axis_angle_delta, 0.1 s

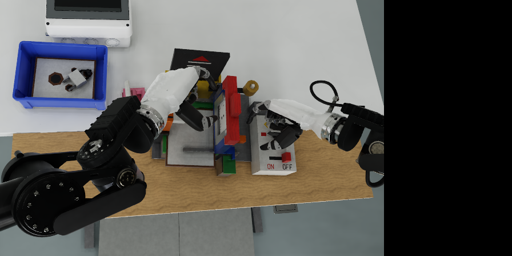R 340 -58 127, -38 81 -44, 91 40 -5, 54, tips -114 106 153, -126 179 163, -106 114 121, -122 112 104, -143 110 95. L 371 60 230, -4 -93 -36, 100 -5 1, 52, tips 47 102 187, 50 188 197, 52 125 145, 71 129 131, 93 133 126. Camera 153 203 774, 29 -17 -94, -4 -98 17

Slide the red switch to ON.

right position: 0.0 -1.3 -0.2; rotation: -0.05 -0.71 0.70 5.8; gripper: 6.1; thumb: 0.0 0.0 0.0; index: 0.0 0.0 0.0; ring: 0.0 0.0 0.0
left position: -0.3 3.9 -0.5; rotation: 0.90 -0.03 0.44 2.3; gripper: 5.8; thumb: 0.0 0.1 0.0; index: 0.0 0.0 0.0
